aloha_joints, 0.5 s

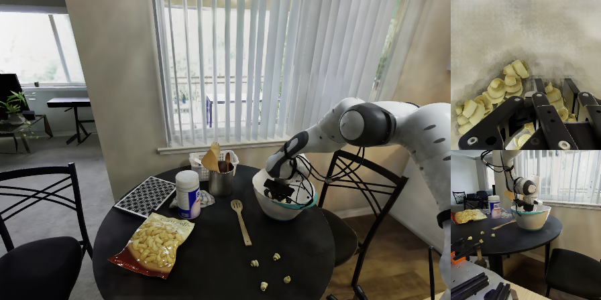R joints -2 49 4 -97 15 145 34, 651 46 27, -3 19 -98, 71 70 11, 26. Camera -89 521 736, 87 -26 -42, -28 -96 2
[-0.031, 0.849, 0.065, -1.701, 0.256, 2.525, 0.602, 0.30]

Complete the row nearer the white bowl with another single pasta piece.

[-0.031, 0.871, 0.061, -1.677, 0.252, 2.524, 0.599, 0.27]
